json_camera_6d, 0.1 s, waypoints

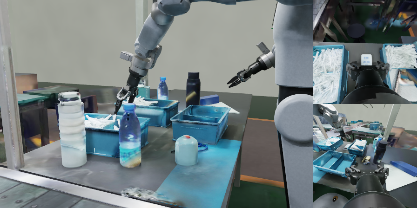R 344 -89 1359, -80 54 27, 17 -22 96, 102. L -148 27 1211, -38 86 34, 38 -19 90, 102. Camera 352, 0 -98 -20
{"right": {"position": [0.344, -0.089, 1.359], "rotation": [-0.575, -0.813, -0.088, 0.169, -0.223, 0.960], "gripper": 0.102}, "left": {"position": [-0.148, 0.027, 1.211], "rotation": [-0.842, -0.472, 0.260, 0.383, -0.187, 0.904], "gripper": 0.102}}

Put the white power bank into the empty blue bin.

{"right": {"position": [0.344, -0.089, 1.359], "rotation": [-0.575, -0.813, -0.088, 0.169, -0.223, 0.960], "gripper": 0.102}, "left": {"position": [-0.153, 0.035, 1.214], "rotation": [-0.843, -0.472, 0.258, 0.381, -0.186, 0.906], "gripper": 0.094}}
